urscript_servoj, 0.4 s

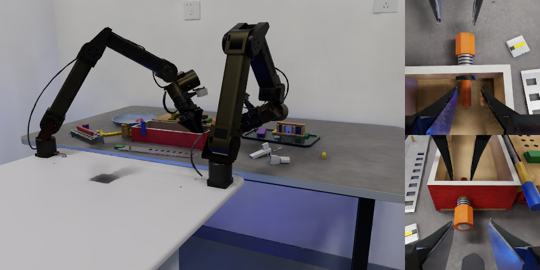R joints -9 108 61 -53 -59 -105, 306 -205 57, 3 86 -51, 100 -3 2, 37. L joints -47 122 93 -35 20 39, 294 -106 54, -1 -52 -85, -100 2 1, 25. Camera -817 -631 371, 88 40 -26, 41 -91 -1
servoj([-0.1492, 1.8763, 1.0615, -0.9179, -1.0343, -1.8299]) # right
rq_move(143) # right
servoj([-0.8239, 2.1350, 1.6191, -0.6170, 0.3549, 0.6768]) # left
rq_move(179) # left

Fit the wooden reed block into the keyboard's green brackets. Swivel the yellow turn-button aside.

servoj([-0.2024, 1.8276, 1.1570, -0.8735, -0.8291, -1.5379]) # right
rq_move(118) # right
servoj([-0.8035, 2.0784, 1.6310, -0.6938, 0.3524, 0.6888]) # left
rq_move(178) # left
